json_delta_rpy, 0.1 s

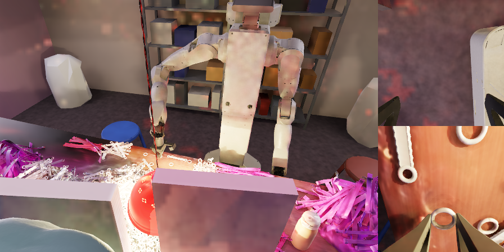R 285 -431 35, 2 0 -100, 100 -5 2, 26. L 116 333 -320, 18 8 -98, -12 -99 -10, 89. Base. Camera 1266 32 986, -79 -22 -57, -27 96 0

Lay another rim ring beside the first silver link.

{"right": {"position": {"x": -6.9, "y": -1.3, "z": 2.1}, "rotation": {"roll": 0.2, "pitch": 0.4, "yaw": -0.1}, "grip": 0.15}}
